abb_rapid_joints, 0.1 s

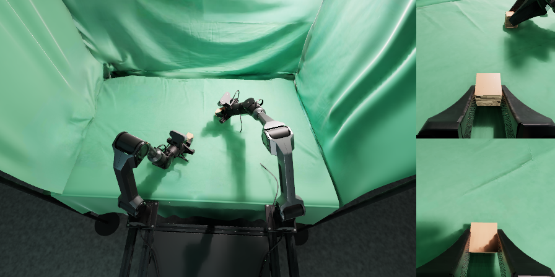R joints 15 137 -101 59 39 -90, 516 -34 26, 34 63 -69, 88 -48 0, 29. L joints -29 112 -27 -3 -53 6, 355 122 20, 81 -40 -43, -45 -89 -1, 29. Camera -192 -15 989, 49 3 -87, 4 -100 -2
T_ROB_R: MoveAbsJ [15.4,137.0,-100.9,58.8,38.9,-89.7], vmax, fine, tool0;
T_ROB_R: g_MoveTo 28.9;
T_ROB_L: MoveAbsJ [-28.5,111.7,-27.0,-3.4,-53.4,6.0], vmax, fine, tool0;
T_ROB_L: g_MoveTo 28.7;

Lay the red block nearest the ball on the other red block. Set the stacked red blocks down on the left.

T_ROB_R: MoveAbsJ [15.7,135.0,-101.0,56.8,40.1,-87.0], vmax, fine, tool0;
T_ROB_R: g_MoveTo 0.0;
T_ROB_L: MoveAbsJ [-27.4,108.9,-27.2,-1.0,-50.4,5.5], vmax, fine, tool0;
T_ROB_L: g_MoveTo 0.0;
